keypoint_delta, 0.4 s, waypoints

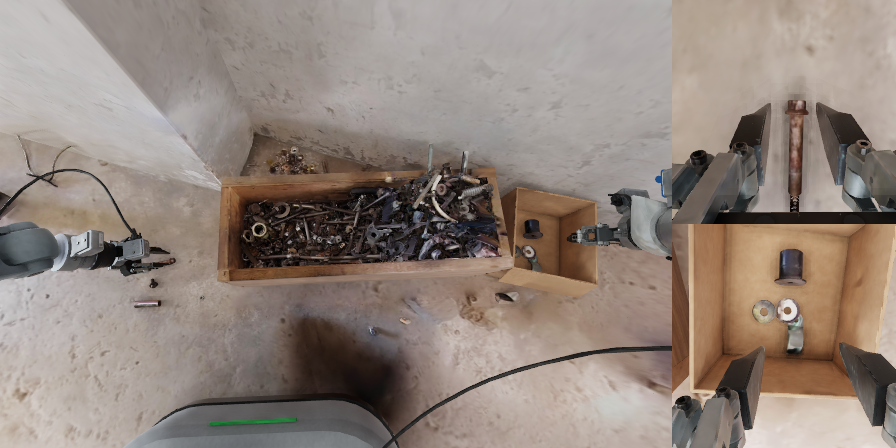R 530 648 149, 10 98 15, 99 -9 -7, 51. L -456 836 138, 40 91 10, 24 0 -97, 30. Camera 868, 0 96 27, 100 0 0

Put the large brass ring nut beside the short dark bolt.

R500500500495500501504500500 L509352504479508493490505495
